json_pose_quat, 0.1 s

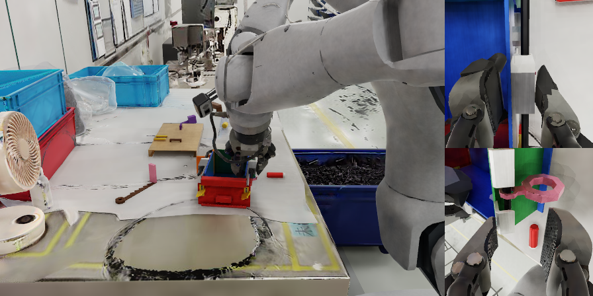R 385 -49 67, 9 67 -74, -9 -73 -68, 38. L 373 59 56, -7 -50 -87, -99 14 0, 22. Camera 447 791 400, -2 -93 -38, -100 2 0
{"right": {"position": [0.385, -0.049, 0.067], "rotation": [0.363, -0.929, 0.061, -0.027], "gripper": 0.038}, "left": {"position": [0.373, 0.059, 0.056], "rotation": [0.196, 0.632, -0.730, 0.171], "gripper": 0.022}}

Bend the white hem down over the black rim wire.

{"right": {"position": [0.383, -0.055, 0.057], "rotation": [0.356, -0.932, 0.065, -0.023], "gripper": 0.036}, "left": {"rotation": [0.195, 0.632, -0.730, 0.170], "gripper": 0.000}}
